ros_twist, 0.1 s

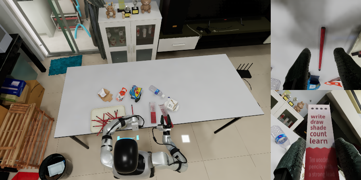R 311 -248 172, 95 -2 30, -23 -69 69, 42. L 343 -10 49, 36 -2 -93, -7 100 -5, 34. Camera -101 -13 1185, 54 -2 -84, -3 -100 0

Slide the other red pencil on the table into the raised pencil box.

right_twist: {linear: {x: 0.000, y: 0.000, z: 0.000}, angular: {x: 0.00, y: 0.00, z: 0.00}}
right_gripper: {position: 0.000}
left_twist: {linear: {x: 0.000, y: 0.000, z: 0.000}, angular: {x: 0.00, y: 0.00, z: 0.00}}
left_gripper: {position: 0.034}
